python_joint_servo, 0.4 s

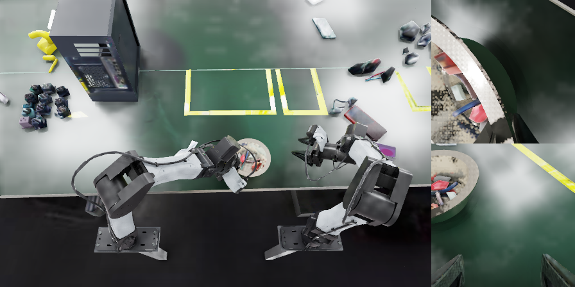R joints -25 90 47 -38 -59 -79, 301 -290 97, 43 75 -51, 86 -50 -1, 59. L joints -55 104 61 -11 4 92, 244 -63 50, 28 -52 -81, -43 69 -59, 13. Camera -124 27 939, 46 -2 -89, -1 -100 1
right.servo_j([-0.429, 1.572, 0.826, -0.671, -1.033, -1.382])
right.gripper.move(0.059)
left.servo_j([-0.963, 1.819, 1.067, -0.194, 0.069, 1.609])
left.gripper.move(0.013)

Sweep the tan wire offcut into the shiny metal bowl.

right.gripper.move(0.060)
left.servo_j([-0.963, 1.859, 1.049, -0.160, 0.080, 1.617])
left.gripper.move(0.000)
